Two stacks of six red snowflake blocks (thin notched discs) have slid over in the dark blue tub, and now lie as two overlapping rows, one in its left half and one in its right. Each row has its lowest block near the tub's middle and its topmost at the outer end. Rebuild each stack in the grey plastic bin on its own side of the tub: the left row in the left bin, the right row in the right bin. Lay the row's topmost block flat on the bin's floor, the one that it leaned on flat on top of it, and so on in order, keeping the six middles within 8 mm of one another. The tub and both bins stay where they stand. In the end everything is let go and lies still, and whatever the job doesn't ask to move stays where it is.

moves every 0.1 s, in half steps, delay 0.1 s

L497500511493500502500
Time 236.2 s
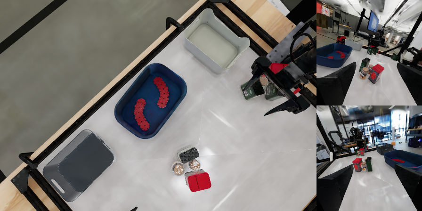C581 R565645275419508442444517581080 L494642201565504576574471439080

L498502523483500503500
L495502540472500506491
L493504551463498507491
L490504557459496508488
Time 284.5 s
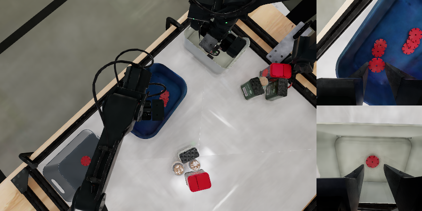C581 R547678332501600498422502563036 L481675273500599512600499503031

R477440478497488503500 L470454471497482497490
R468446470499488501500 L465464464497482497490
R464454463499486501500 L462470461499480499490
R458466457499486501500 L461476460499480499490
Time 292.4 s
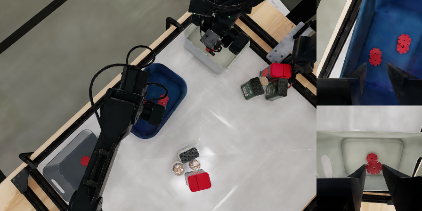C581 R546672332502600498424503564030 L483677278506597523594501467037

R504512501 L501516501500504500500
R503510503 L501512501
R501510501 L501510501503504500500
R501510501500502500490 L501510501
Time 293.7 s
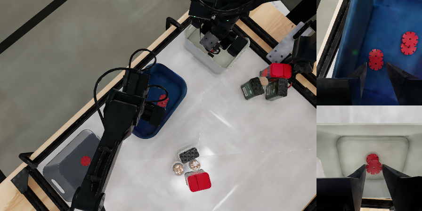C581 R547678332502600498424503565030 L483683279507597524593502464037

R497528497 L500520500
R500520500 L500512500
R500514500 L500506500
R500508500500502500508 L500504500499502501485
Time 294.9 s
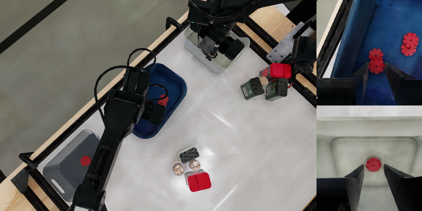C581 R547682332501600497425503566036 L483681278506598521596500471031

R491438492496492502500 L480440481493476496490
R483434483494492503500 L474448472493476496490
R477440475494492503500 L470454468494476497490
R467450463494492503500 L464466463494476497490
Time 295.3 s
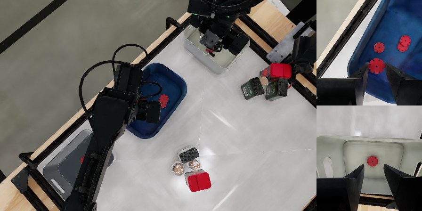C581 R545671329501600494421504562036 L479669274505598518599497488030

R462456458494492503500 L459472459494476497490
R458468454496492502500 L457478456494476497490
R455474452496492504500 L457484456493474496490
R453484447494492503500 L457488456494474497490
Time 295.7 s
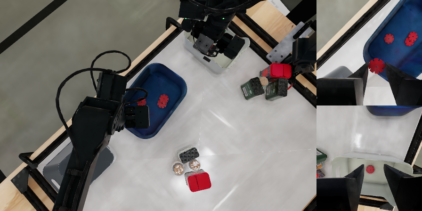C581 R537663321499600491418504557036 L471664266503599515600496506030

R452488449494494503500 L458492454494476497490
R451494447496492502500 L456496453494476497490
R451496447496492504500 L456496453494476497490
R453500447494492503500 L455498454496474499490
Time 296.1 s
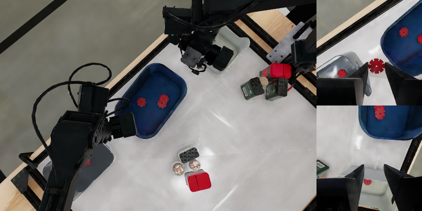C581 R527661310498599488415505552036 L462662257502599511597495523030

R452500446494492503500 L455500454496474499490
R451504447496494504500 L458502454494476497490
R452510449496492504500 L457502456494476497490
R454518450494492503500 L457506456494476500490
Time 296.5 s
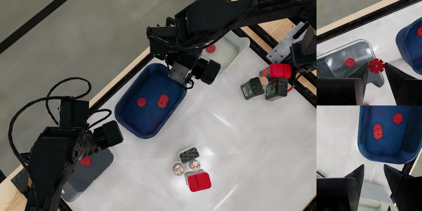C581 R518662300496599484412504548036 L453662248501600508592496540030

R455522449494492503500 L456510453494474500490
R458532454496494504500 L457516456494474500490
R462538458496494504500 L459520459496476502490
R477526475 L477514475497486500490
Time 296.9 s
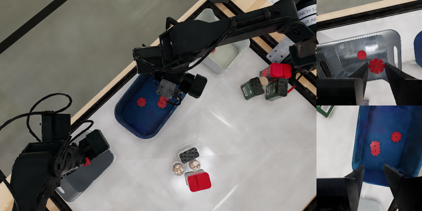C581 R509668290495598481410504543036 L445665239501600504583497556030

R484526485499496501500 L484516482499488499490
R487532488497496503500 L483522483499486499490
R488538486499494501500 L484524482497486500490
R491526492 L488514489499490501490
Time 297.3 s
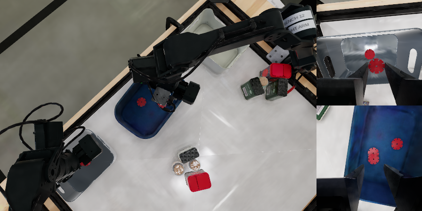C581 R506674286494598479409503541036 L441669234500600502577499564030

R494518494499498501500 L493514493
R496518496 L497516497500496500490
R499518499 L497514497
R499514499 L497510500500496500490
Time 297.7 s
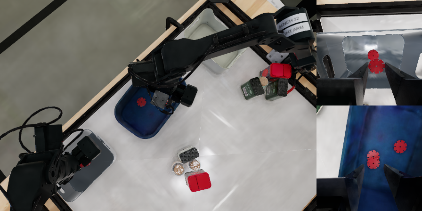C581 R505678285494597478408503540036 L439672233500600502574499567030

R499512499499498501500 L499510499
R499512499 L499508499
R499510499 L499508499500498500490
R500510500 L497508500
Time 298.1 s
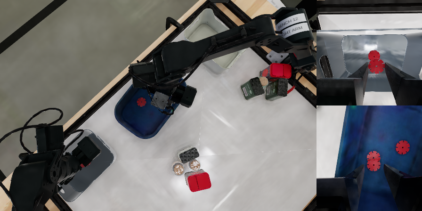C581 R505681285493597478408503539036 L439674233500600501573499568030

R500510500 L499508499499498501490
R500506500
hold
hold
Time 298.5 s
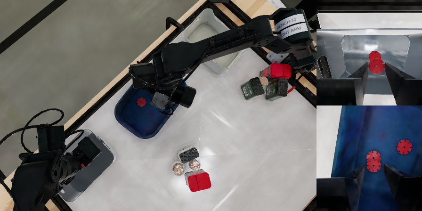C581 R505682285493597478408503539036 L439675232499600501572500569030

hold
R499510499500498500500 L499516504
R500522500 L497532506
R500524500 L497536503
R500520500 L499530501
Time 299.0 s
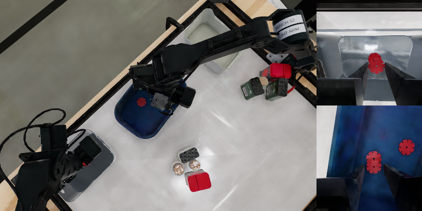C581 R505685285494597478408503538036 L439679233499600501572500569030

R500510500 L500522500
R500506500 L500514500
R500504500500500500484 L500506500501500499508
R500502500500500500485
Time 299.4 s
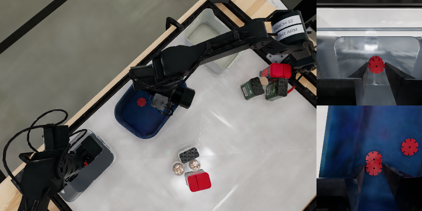C581 R504686285493597477408502538033 L438683233499600501572500569031

R501500501499500499491 L501500501500500500514
R503502500500498497491 L501500501500500500506
R500488500501500499491 L501496501
R501476501503504500490 L501492499
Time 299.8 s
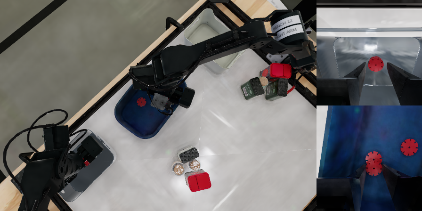C581 R504686285494597477408503538030 L438683233499600501572500569039

R503458503503506497490 L500480500
R503442506503506497490 L501470501501504501500
R510436512504506498490 L507450510504506501500
R516440521506508497490 L512438514504508501500
